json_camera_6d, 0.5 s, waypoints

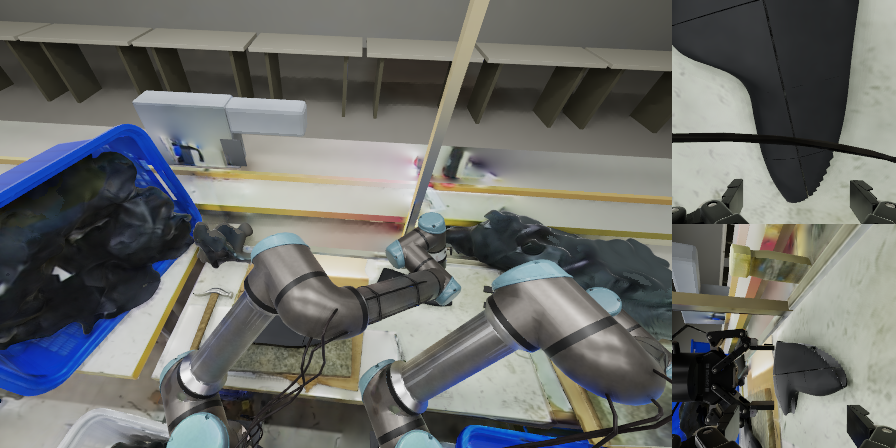R 495 246 969, -86 -6 51, 30 74 60, 87. L 359 224 1032, 26 74 62, 38 -67 64, 87. Camera 986, 2 -68 -73
{"right": {"position": [0.495, 0.246, 0.969], "rotation": [0.414, -0.672, 0.614, 0.305, 0.738, 0.602], "gripper": 0.087}, "left": {"position": [0.359, 0.224, 1.032], "rotation": [-0.887, -0.066, 0.457, 0.379, -0.669, 0.640], "gripper": 0.087}}

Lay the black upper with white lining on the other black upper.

{"right": {"position": [0.498, 0.245, 0.969], "rotation": [0.433, -0.660, 0.613, 0.290, 0.747, 0.599], "gripper": 0.087}, "left": {"position": [0.386, 0.281, 1.081], "rotation": [-0.882, -0.080, 0.465, 0.393, -0.671, 0.629], "gripper": 0.087}}
